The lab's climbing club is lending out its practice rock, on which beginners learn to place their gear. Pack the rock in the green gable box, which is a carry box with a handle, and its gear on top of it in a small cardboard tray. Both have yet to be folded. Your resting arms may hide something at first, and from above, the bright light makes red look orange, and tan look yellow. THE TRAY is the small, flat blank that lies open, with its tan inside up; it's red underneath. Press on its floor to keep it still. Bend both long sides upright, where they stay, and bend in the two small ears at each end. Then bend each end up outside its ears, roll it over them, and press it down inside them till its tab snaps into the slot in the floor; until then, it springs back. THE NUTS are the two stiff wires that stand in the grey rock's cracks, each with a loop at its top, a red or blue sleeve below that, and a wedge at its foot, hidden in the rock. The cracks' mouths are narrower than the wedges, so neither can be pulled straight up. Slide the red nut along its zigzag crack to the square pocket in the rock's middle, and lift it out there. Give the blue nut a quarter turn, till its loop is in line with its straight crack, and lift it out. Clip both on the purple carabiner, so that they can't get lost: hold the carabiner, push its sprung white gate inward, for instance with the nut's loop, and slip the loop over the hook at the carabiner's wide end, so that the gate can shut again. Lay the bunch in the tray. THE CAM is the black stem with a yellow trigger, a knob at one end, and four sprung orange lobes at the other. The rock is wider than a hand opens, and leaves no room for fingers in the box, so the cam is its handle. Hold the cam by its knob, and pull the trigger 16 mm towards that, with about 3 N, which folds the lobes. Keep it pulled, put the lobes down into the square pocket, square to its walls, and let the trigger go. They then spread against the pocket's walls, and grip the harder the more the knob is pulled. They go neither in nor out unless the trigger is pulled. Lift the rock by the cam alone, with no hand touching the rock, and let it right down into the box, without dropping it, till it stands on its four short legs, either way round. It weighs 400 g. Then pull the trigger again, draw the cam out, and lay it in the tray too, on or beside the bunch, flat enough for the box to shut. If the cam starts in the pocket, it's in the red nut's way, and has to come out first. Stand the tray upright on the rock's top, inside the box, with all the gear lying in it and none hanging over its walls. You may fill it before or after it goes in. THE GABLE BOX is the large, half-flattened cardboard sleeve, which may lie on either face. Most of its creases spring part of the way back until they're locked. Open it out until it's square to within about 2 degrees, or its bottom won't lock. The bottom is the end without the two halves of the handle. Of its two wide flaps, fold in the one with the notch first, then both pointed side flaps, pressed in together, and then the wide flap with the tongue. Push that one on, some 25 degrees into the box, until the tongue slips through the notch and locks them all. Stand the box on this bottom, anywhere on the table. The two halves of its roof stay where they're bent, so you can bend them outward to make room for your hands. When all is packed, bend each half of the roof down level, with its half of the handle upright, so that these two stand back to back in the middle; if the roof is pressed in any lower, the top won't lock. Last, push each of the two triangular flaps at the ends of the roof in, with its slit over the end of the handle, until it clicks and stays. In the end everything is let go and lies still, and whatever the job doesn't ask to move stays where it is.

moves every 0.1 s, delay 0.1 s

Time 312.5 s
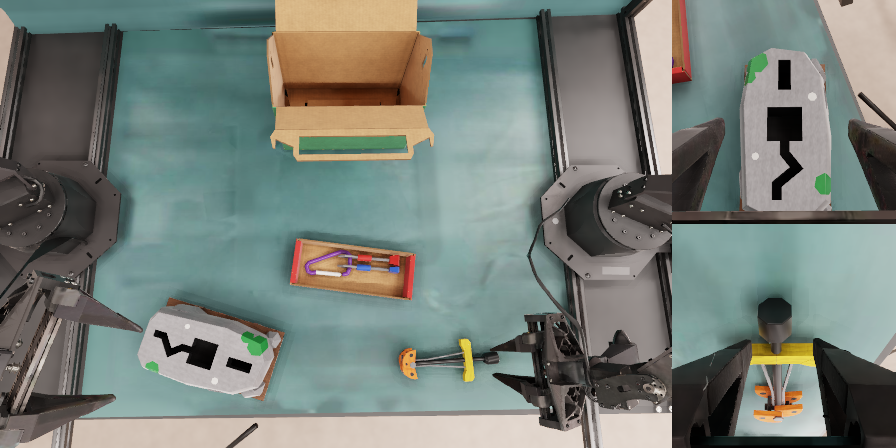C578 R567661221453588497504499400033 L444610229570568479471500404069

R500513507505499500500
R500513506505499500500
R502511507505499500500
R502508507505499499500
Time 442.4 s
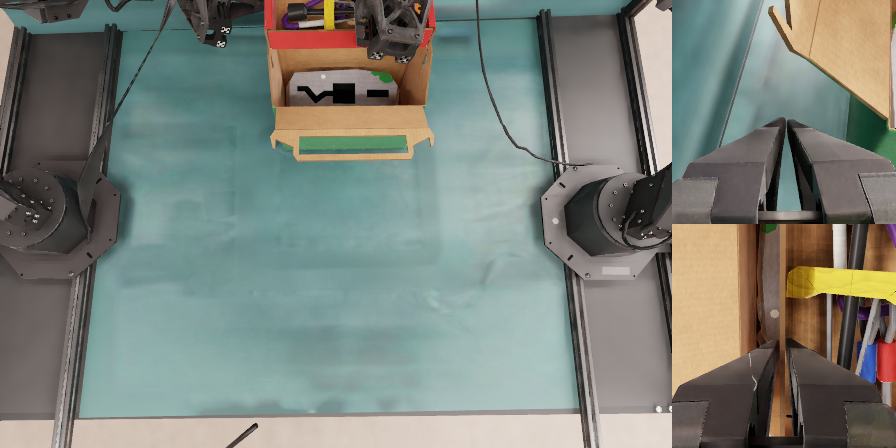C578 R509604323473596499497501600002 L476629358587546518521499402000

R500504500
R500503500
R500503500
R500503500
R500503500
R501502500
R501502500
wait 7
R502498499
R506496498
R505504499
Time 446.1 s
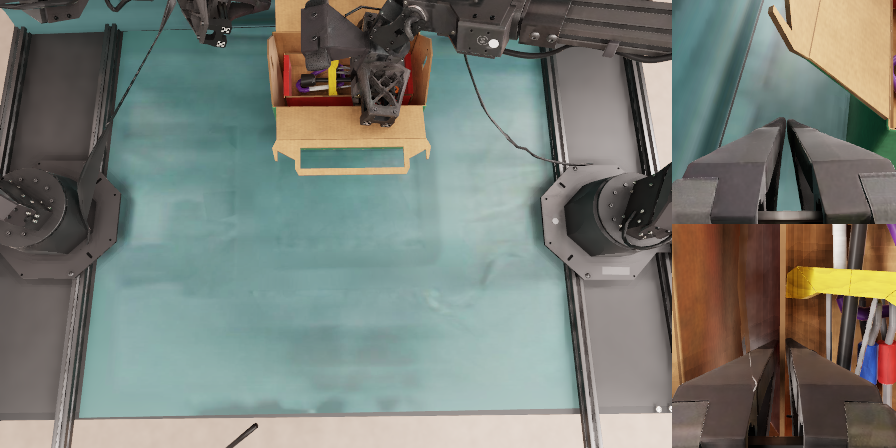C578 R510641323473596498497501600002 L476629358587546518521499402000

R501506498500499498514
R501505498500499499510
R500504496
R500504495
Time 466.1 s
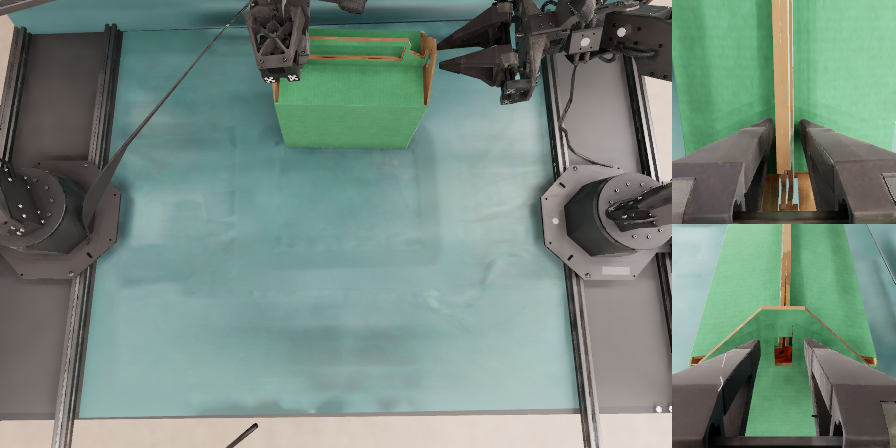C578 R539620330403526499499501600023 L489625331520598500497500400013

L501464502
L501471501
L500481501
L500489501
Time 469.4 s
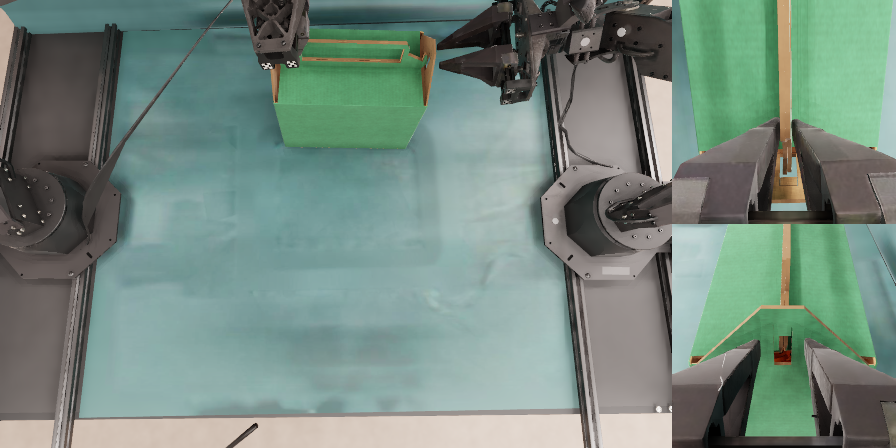C578 R539620330403525499499501600023 L489620331518598499498499400005

L499501501
L500502501
L500504501
L500504501
L500504501
L500504501
L500503500
L500503500
L499503501
L500503500
L499502501
hold
R496501500 L499502499
R491501501 L499502498
R487501500 L499502498
R484500500 L499501498
R486501500 L498501498
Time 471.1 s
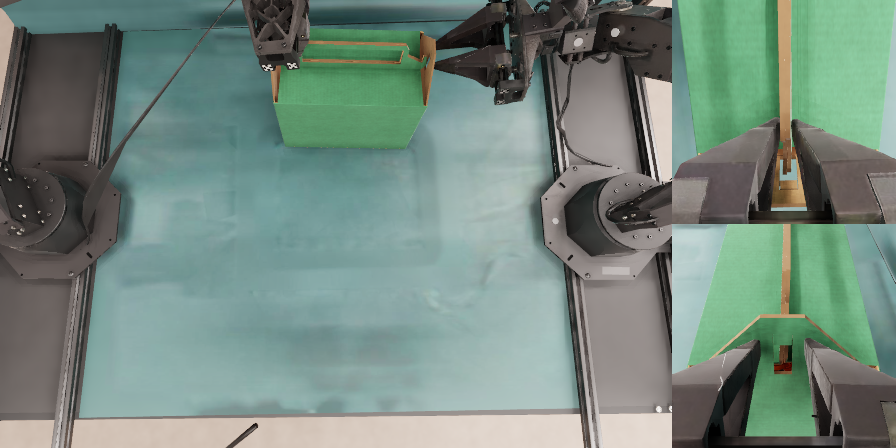C578 R536620330403526499500501600023 L489620331518598499498499400005

R488502500 L498500498
R490502501 L499500498
R491503501 L499499498
R492504501 L498499498
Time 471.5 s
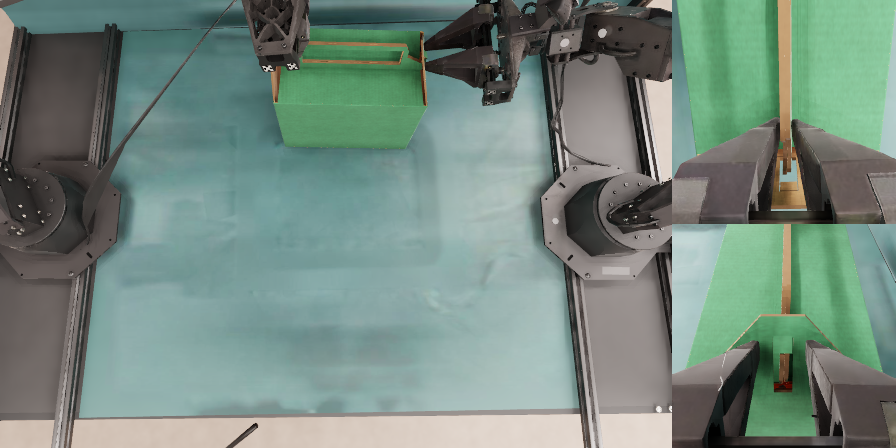C578 R533621330403526499500501600023 L489621331518598499498499400005

R492504500 L499499498
R494504500 L498499498
R495503499 L498499498
R497502500 L499499498500501500519
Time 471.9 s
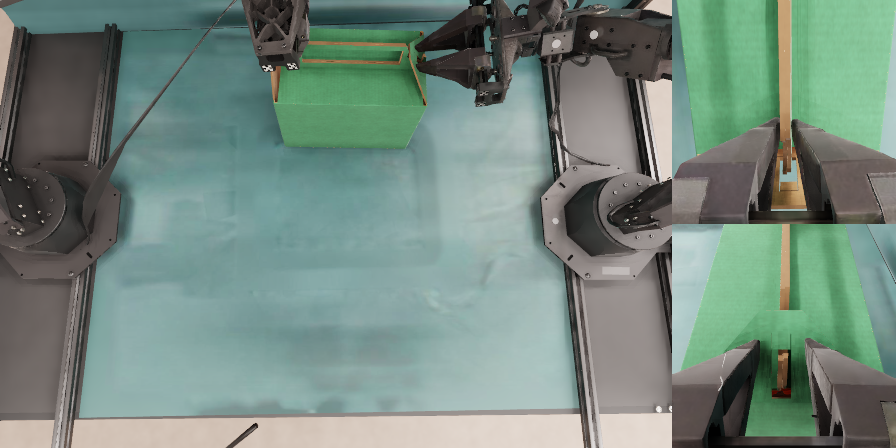C578 R531621330403525500500501600023 L489621331518598499498499400005

R497502499 L499499498501501500519
R497502499 L499499498501501500514
R497502499 L500499497
R498502498 L500498496
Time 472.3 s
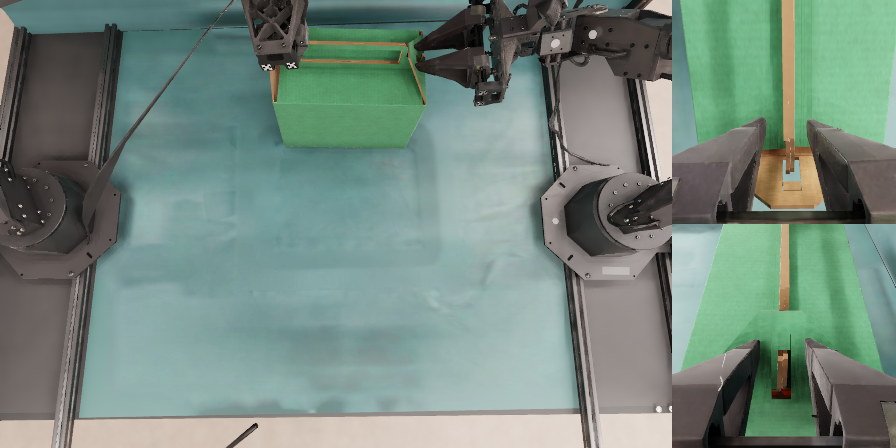C578 R531621330403525500500501600023 L488621332518598500498500400022

R498502498 L500498496
R498502499 L500498496
R507499499501500499500 L496484496500501498500
R516495498501501500500 L493469498501500495500
R524492498 L491458500502500493500
R530490499 L484465500501500486500
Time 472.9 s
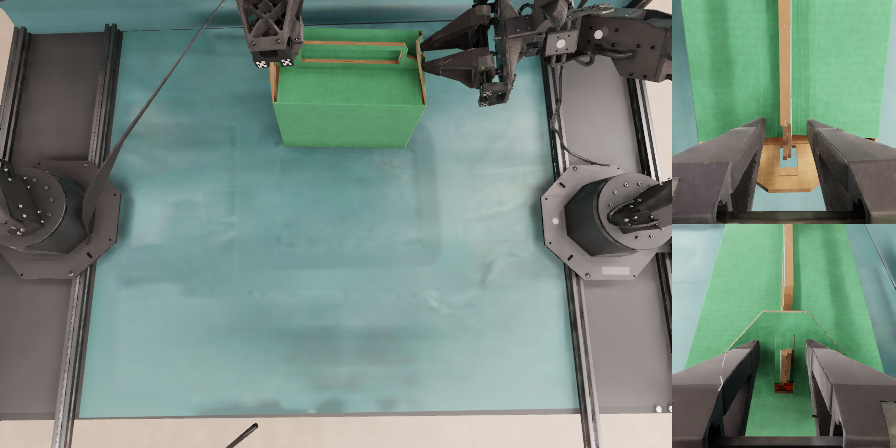C578 R533620330403525500500500600023 L487617332518598499498500400022

R533490499 L478479498501501481500
R534489498 L474491498500500477500
R534487497 L474496498500500476500
R533485498 L477501497500500475500
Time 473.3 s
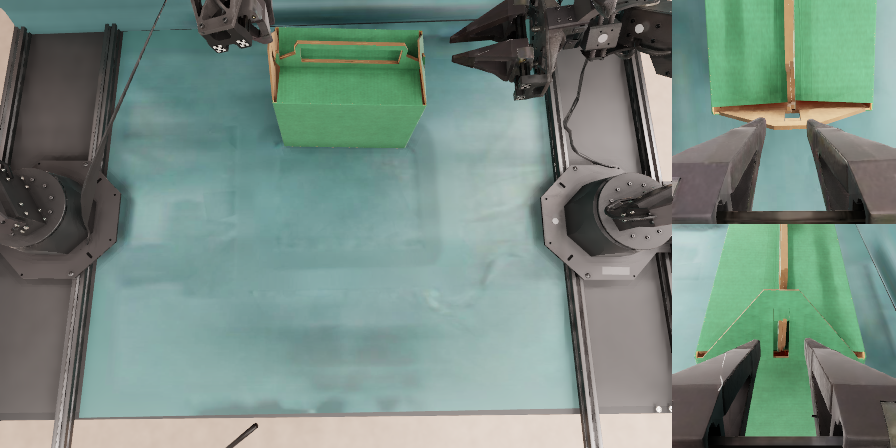C578 R544616330403525501501499600023 L479611332539592499497501400022

R532485500 L479506497500499475500
R521492500 L492519496498499484500
R510497500 L504531495497499493500
R502499500 L512535493497501498500
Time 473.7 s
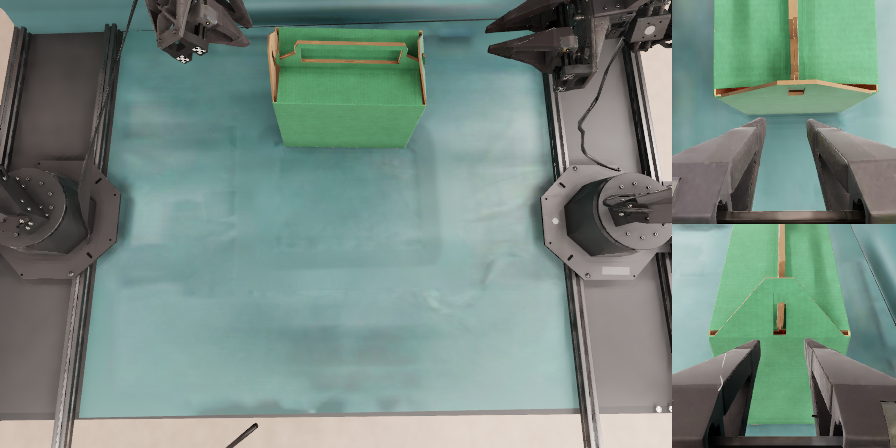C578 R553611330403525501501500600023 L473615333559580500498501400022

L510525493
L507514494
L513505495499501500500
L521501497500501499500
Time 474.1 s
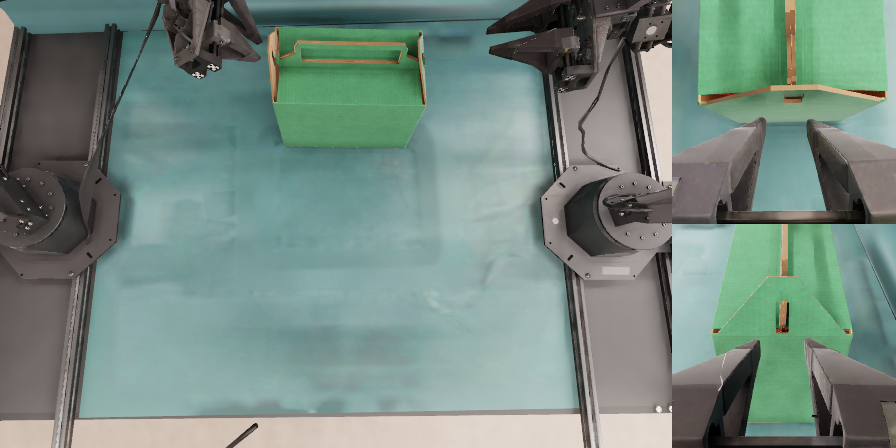C578 R553611330403525500500500600023 L475621332560580499498500400022

L523499497
L519499497
L515501498
L513502498
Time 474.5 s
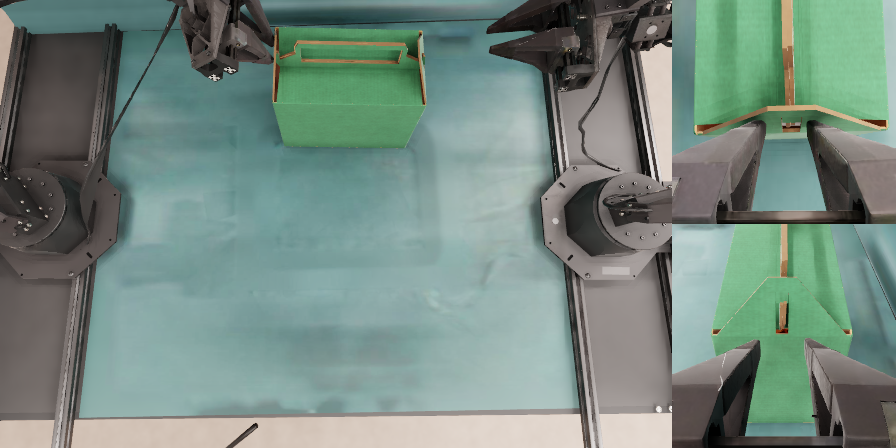C578 R553611330403525500501500600023 L480622332561580499498500400022

L513503497
L512503497
L510502497
L509502497
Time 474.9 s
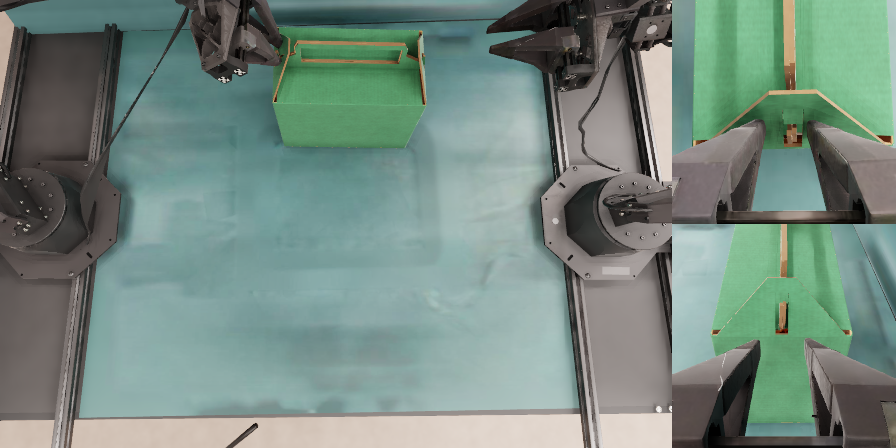C578 R553611330403525500501500600023 L482623332561579499498501400022

L507501497
L506500497
L492493497
L478489498500500499500
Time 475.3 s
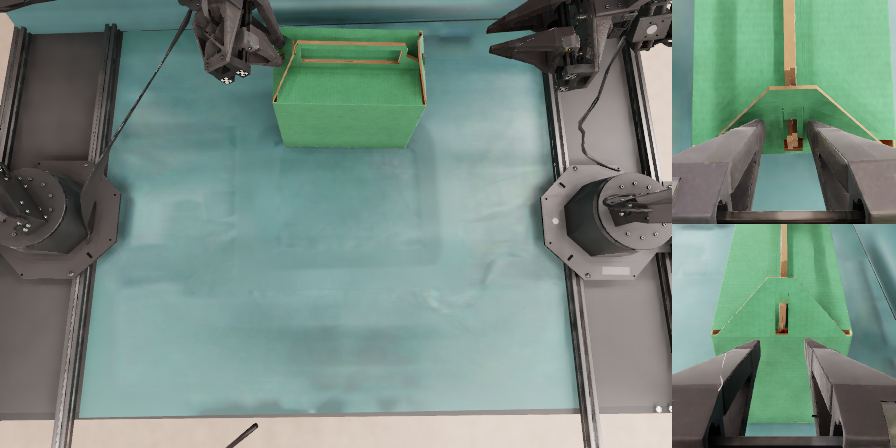C578 R553611330403525500501500600023 L482623332561580499498500400022

L480489498
L477489499
L475491496
L474484498
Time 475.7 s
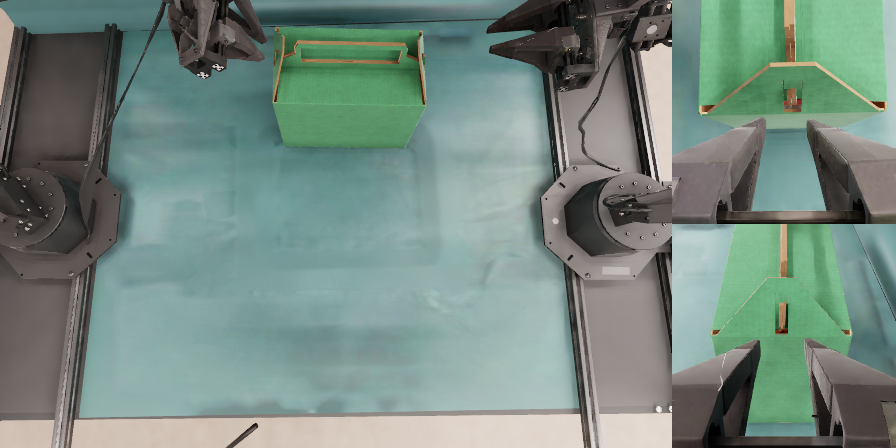C578 R553611330403525501501500600023 L475620332561579499498501400022

L478480500
L484480499
L491485498501501498500
L493486499
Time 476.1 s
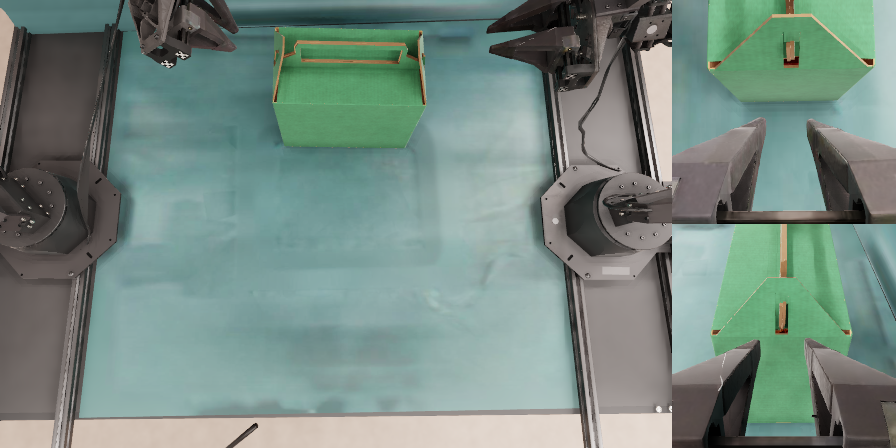C578 R553611330403525501501500600023 L467615332561579499498500400022

L493488499500501499500
L493489498
L495490499
L496490499
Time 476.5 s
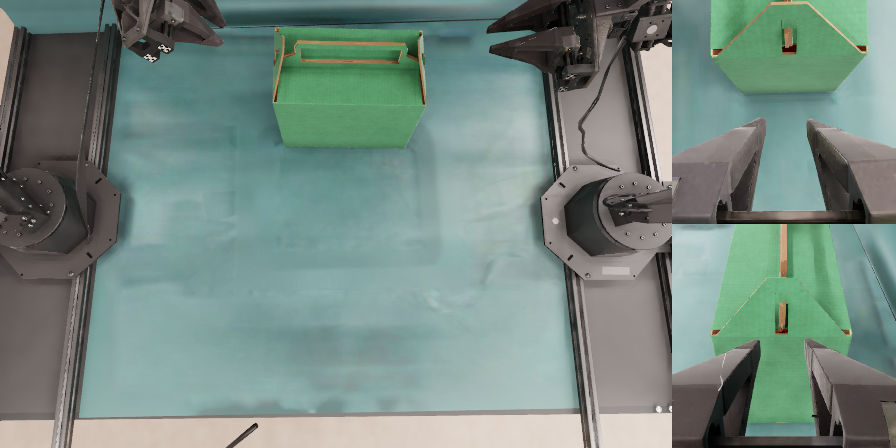C578 R553611330403525501501500600023 L464612332561580499498500400022

L496490499
L496491500
R500501500 L499493501
R500503501 L502496501500501500500
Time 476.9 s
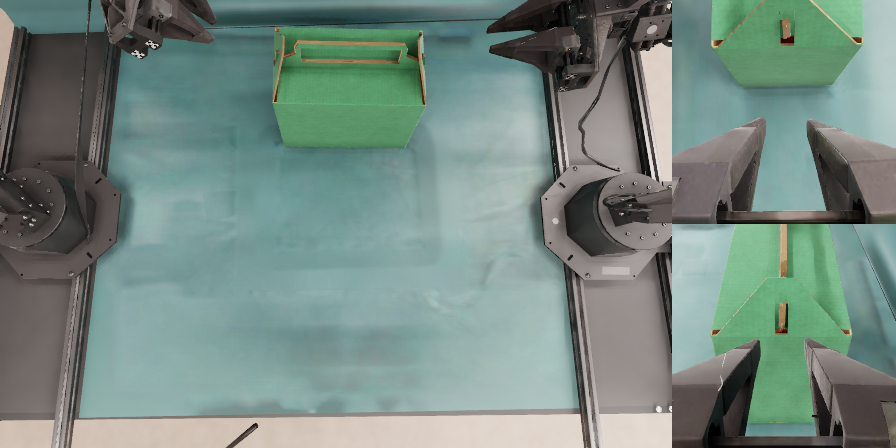C578 R553611330403525501501500600023 L461610332561580499498500400022

R500503501 L503496500
R500502501 L503498500
L504499500
L504498500
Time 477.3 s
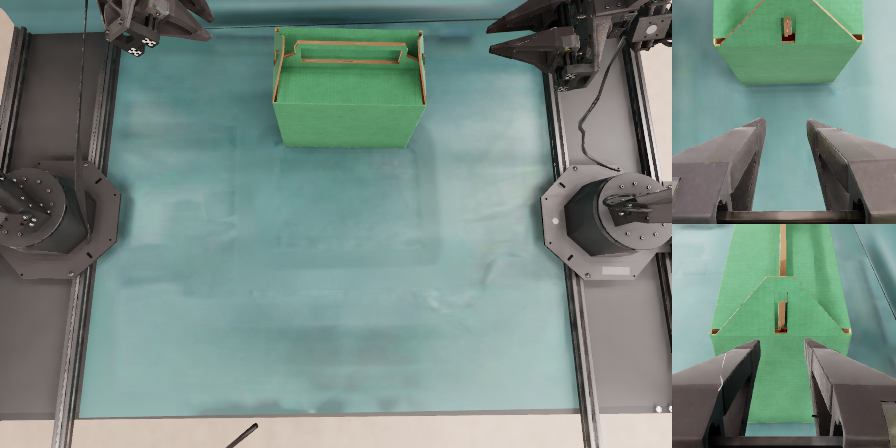C578 R553611330403525501501500600023 L461609332560580499498500400022

L504498500
L504499500
L504499500
L504500500
L504499500
L504500500
L504499500
L504499500
L504500500
L504499500
L504500500
L504500500
L504500500
L504499500
L504499500
L503500499
L503500499
L503500499
L503500499
L503500499
L503500500
L503500500
L502500500
L502500499
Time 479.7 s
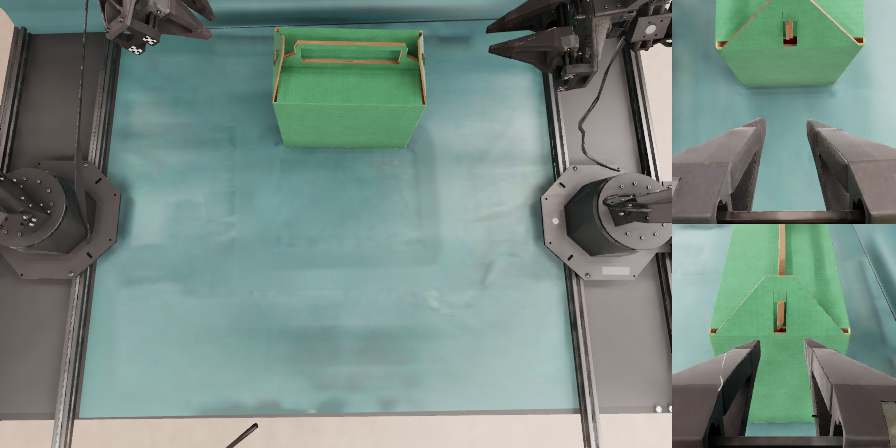C578 R553611330403525501501500600023 L461609332560580499498500400022

L502501499
L502501499
L502501499
L502501499
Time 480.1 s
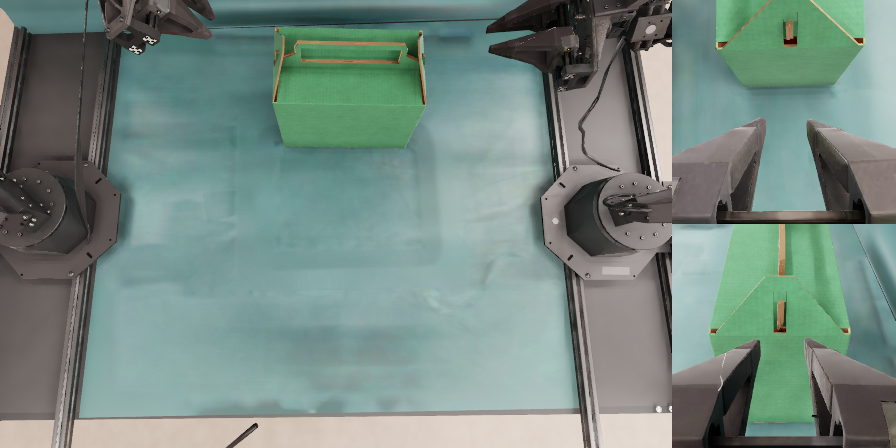C578 R553611330403525501501500600023 L461609332560580499498500400022

L502501499
hold
hold
hold
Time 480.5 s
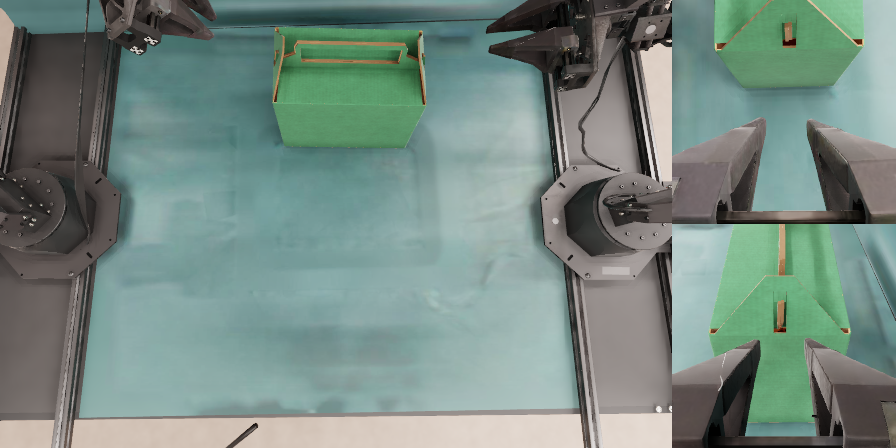C578 R553611330403525501501500600023 L462609332561580498497500400022

hold
hold
hold
hold
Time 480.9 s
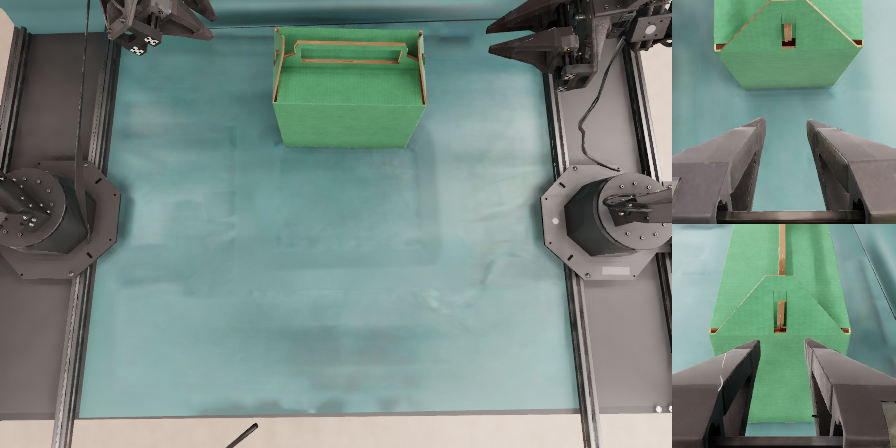C578 R553611330403525501501500600023 L462609332561580498497500400022

done
